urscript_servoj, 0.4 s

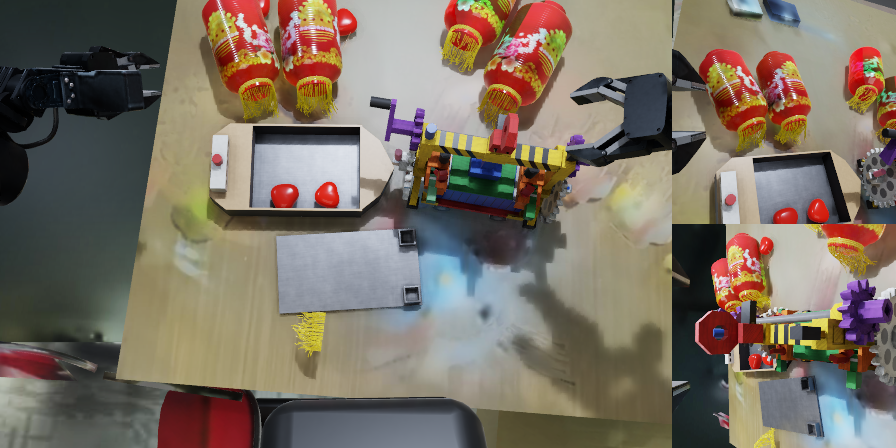R joints -65 -70 71 -90 138 -14 -65, 491 -295 336, 13 71 -70, -99 17 -1, 69. L joints -47 58 -50 -85 4 3 -55, 577 284 293, 43 -50 -75, -87 1 -50, 32. Camera 155 20 1162, 24 0 -97, 0 -100 0
servoj([-1.1410, -1.2269, 1.2399, -1.5706, 2.4136, -0.2435, -1.1391]) # right
rq_move(89) # right
servoj([-0.8280, 1.0112, -0.8682, -1.4885, 0.0642, 0.0484, -0.9614]) # left
rq_move(179) # left

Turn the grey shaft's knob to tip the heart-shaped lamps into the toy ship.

halt
